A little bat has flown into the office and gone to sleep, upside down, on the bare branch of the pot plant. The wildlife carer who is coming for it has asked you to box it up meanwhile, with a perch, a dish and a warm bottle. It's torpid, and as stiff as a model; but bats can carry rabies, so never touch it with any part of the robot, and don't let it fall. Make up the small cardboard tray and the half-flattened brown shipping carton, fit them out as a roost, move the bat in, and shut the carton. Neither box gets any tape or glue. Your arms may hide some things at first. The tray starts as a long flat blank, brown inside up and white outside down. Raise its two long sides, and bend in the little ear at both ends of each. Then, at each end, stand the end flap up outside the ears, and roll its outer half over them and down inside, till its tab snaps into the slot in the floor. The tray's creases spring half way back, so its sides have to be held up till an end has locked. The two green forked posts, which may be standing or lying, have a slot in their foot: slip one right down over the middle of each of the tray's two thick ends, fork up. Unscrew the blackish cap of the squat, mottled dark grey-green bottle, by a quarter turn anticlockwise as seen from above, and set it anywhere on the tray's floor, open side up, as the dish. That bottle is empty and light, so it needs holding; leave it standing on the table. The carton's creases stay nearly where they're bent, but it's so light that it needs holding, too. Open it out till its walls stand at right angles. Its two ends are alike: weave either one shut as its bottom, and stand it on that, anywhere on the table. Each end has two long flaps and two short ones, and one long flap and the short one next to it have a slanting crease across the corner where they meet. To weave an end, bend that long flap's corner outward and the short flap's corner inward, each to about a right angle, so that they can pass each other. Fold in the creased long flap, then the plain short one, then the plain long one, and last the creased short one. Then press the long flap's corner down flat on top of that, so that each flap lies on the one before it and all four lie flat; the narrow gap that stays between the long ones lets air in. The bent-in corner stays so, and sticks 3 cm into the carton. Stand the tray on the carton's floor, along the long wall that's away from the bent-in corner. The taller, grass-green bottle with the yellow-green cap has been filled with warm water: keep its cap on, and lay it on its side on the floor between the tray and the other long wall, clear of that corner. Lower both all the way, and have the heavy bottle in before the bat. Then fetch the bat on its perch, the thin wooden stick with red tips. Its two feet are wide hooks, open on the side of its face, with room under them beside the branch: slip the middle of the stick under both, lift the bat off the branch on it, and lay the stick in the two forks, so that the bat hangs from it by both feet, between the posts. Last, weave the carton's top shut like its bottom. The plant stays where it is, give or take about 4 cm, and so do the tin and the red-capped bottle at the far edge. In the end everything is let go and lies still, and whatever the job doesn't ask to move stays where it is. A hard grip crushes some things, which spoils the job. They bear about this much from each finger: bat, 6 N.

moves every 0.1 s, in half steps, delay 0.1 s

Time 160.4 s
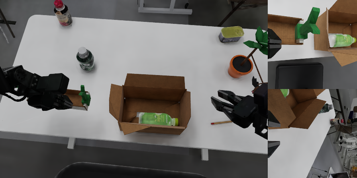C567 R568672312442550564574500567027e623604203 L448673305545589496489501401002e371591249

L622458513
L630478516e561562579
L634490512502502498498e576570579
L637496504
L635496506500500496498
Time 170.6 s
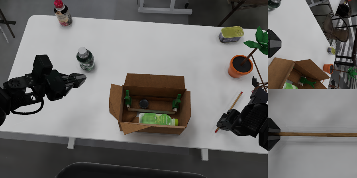C567 R586716299486598516581520445006e613620220 L458673328574550545552500415000e373611236

R543460514504428504495
R559418533504434504495
R568380546502436502495
R576390557504458500495
R573416554506478497495
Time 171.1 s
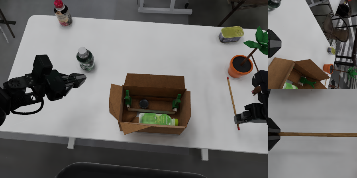C567 R599701301473596504596527505006e614608234 L458673328574550545552500415000e373611236

R568450540504490498495
R565466534
R540482522
R513492513
R503498506
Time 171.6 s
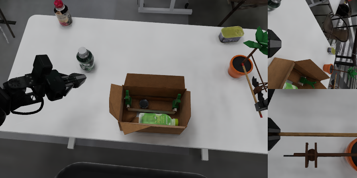C567 R612691308473596503596526512006e613601241 L458673328574550545552500415000e373611236

R503498506
R503498506
R503496506
R502498504
hold
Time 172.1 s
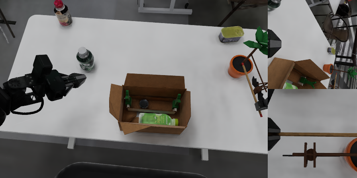C567 R612691309473596504596526512006e613600241 L458673328574550545552500415000e373611236

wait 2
R516496503500496498495
R535494505498494498495
R537494507
R533496507
R520492502
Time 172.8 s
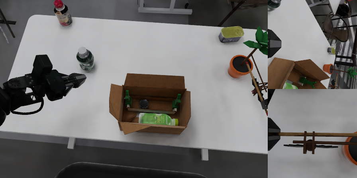C567 R618690310474597502596525515006e612599243 L458673328574550545552500415000e373611236

R508488501
R502486500
R502488498
R504492496
R508492495
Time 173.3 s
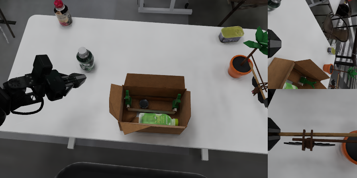C567 R619688311474597502596525515006e612598244 L458673328574550545552500415000e373611236

R508492495
R508492495
R508494495
R508494495
R508494495
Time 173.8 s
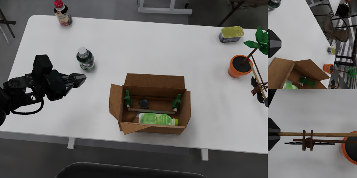C567 R619687311474597502596525515006e612597244 L458673328574550545552500415000e373611236

R508494495
R508492495
R508492495
R510490495
R510488495
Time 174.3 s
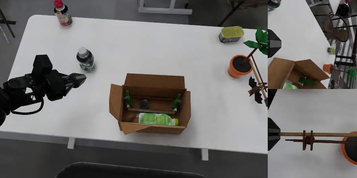C567 R619686311474597502596525515006e612597244 L458673328574550545552500415000e373611236

R508490495
R508494495
R507498493
R507498493
R507498493
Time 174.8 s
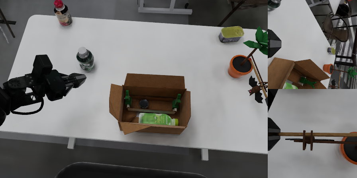C567 R619685311474597502596525515006e613596244 L458673328574550545552500415000e373611236

R508498495
R506498497
hold
R504500498
hold
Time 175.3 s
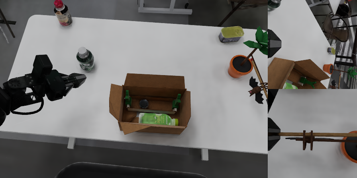C567 R620685310474597502596525515006e613596243 L458673328574550545552500415000e373611236

hold
hold
hold
hold
hold
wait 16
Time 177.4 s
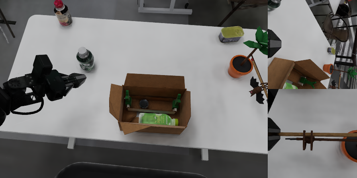C567 R620685310474597502596525515006e613596243 L458673328574550545552500415000e373611236

hold
hold
hold
hold
hold
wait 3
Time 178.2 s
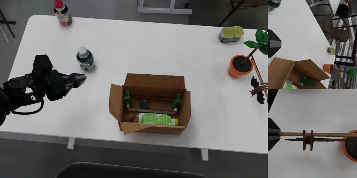C567 R620685310474597502596525515006e613596243 L458673328574550545552500415000e373611236

hold
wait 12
R501500490
R502500482
R507500467
R506500459
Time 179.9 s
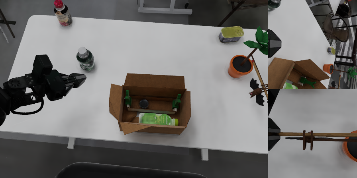C567 R620685308474597502596525515006e615596240 L458673328574550545552500415000e373611236

R508500453
R506500453
R503496472
R499490488
R494474497
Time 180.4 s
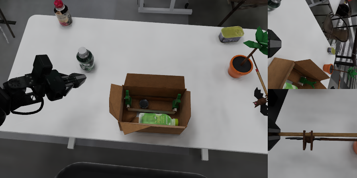C567 R621684299474597502596525514006e620594231 L458673328574550545552500415000e373611236

R494460497
R494442499502496500495
R494430497502490500495
R496414496502482500495
R495406494502476500495
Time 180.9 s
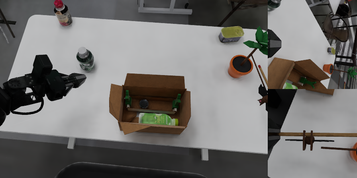C567 R619671297473596501595526519006e622589228 L458673328574550545552500415000e373611236

R478404500502468500495
R462406503502464498495
R437432512502460498495
R423456517502458498495
R410482524500452498495
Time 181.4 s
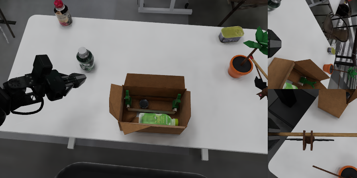C567 R610651297474596494585526547006e623581227 L458673328574550545552500415000e373611236

R403492533502448496495
R401498533511448487495
R399498535518448482495
R393498536526448480495
R391498536532450479495
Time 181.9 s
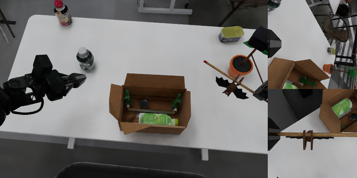C567 R587649305488599494559512580006e619578237 L458673328574550545552500415000e373611236

R386498533536452481495
R385498533539452482495
R380500529537456487495
R378500527537460491495
R376504523532464495495
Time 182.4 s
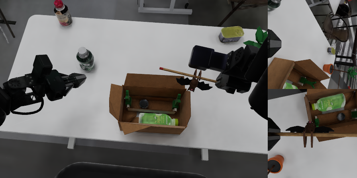C567 R561648314500596527523473594006e613580246 L458673328574550545552500415000e373611236

R375508519528468495495
R399536513516480497495
R418564504504488500495
R454578500
R478578498
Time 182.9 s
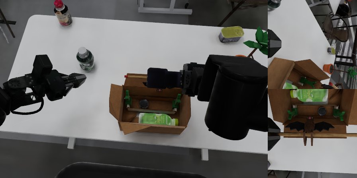C567 R537656319496590544505457590006e603589257 L458673328574550545552500415000e373611236

R494566497
R493554495
R492536499
R492524497
R492510501
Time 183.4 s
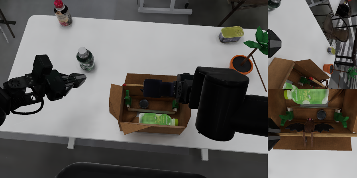C567 R537669318496590543505458590006e601595257 L458673328574550545552500415000e373611236

R492504501
R492500501
R490500501
R490500501
R496500500
